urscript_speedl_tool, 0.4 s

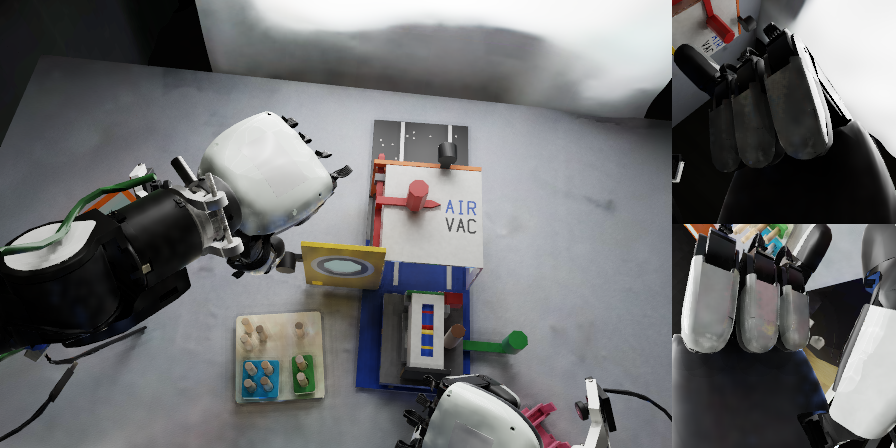R 134 621 44, -15 97 -17, 85 4 -52, 23, tips 46 96 67, 50 46 72, 28 75 5, 41 72 -10, 52 72 -28. L -48 522 226, 41 89 -20, 65 -13 75, 18, tips 36 -93 72, 37 -49 73, 22 -73 10, 36 -72 -4, 50 -71 -18. Camera 731, 0 91 41, 100 0 0

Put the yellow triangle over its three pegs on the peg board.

speedl(in_tool([0.056, 0.208, 0.034, 0.14, -0.03, 0.67]), a=5) # right
rq_move(206) # right
set_thumb([0.000, -0.003, -0.001]) # right
set_index([0.000, 0.003, -0.001]) # right
set_middle([0.000, 0.000, 0.000]) # right
set_ring([0.000, 0.000, 0.000]) # right
set_little([0.000, 0.000, 0.000]) # right
speedl(in_tool([0.000, 0.000, 0.000, 0.00, 0.00, 0.00]), a=5) # left
rq_move(192) # left
set_thumb([0.000, 0.000, 0.000]) # left
set_index([0.000, 0.000, 0.000]) # left
set_middle([0.000, 0.000, 0.000]) # left
set_ring([0.000, 0.000, 0.000]) # left
set_little([0.000, 0.000, 0.000]) # left
